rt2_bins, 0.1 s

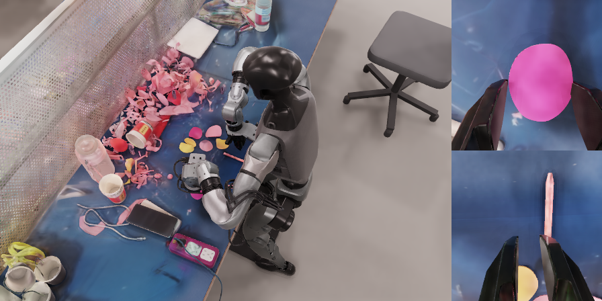R 126 -2 58, -22 -1 -98, 1 100 -1, 16. L 182 208 51, 8 -20 -98, -93 -36 0, 49. Camera -163 660 1158, 25 -48 -84, -89 -46 -1

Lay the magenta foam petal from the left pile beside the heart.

0 127 109 128 127 131 122 187 130 115 129 126 129 117 134
